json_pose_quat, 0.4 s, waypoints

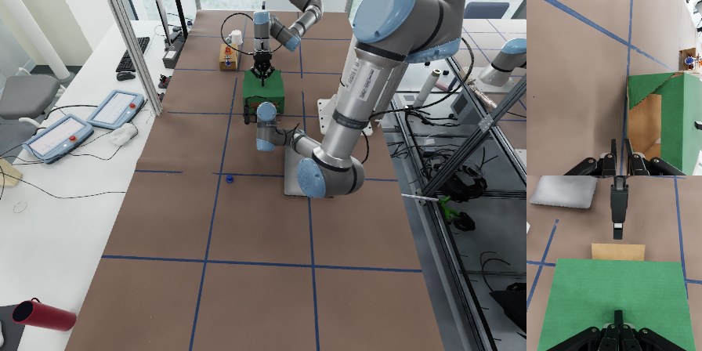R 428 -109 129, -3 34 -94, 100 7 0, 0. L 412 72 64, 4 -69 -72, 5 -72 70, 15. Camera 378 1109 1013, 2 -58 -82, -100 -4 -1
{"right": {"position": [0.428, -0.109, 0.129], "rotation": [0.128, -0.671, -0.721, -0.118], "gripper": 0.000}, "left": {"position": [0.412, 0.072, 0.064], "rotation": [0.375, 0.927, 0.029, 0.011], "gripper": 0.015}}

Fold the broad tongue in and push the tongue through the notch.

{"right": {"position": [0.428, -0.109, 0.128], "rotation": [0.127, -0.672, -0.720, -0.117]}, "left": {"position": [0.413, 0.075, 0.050], "rotation": [0.373, 0.927, 0.032, 0.011], "gripper": 0.000}}
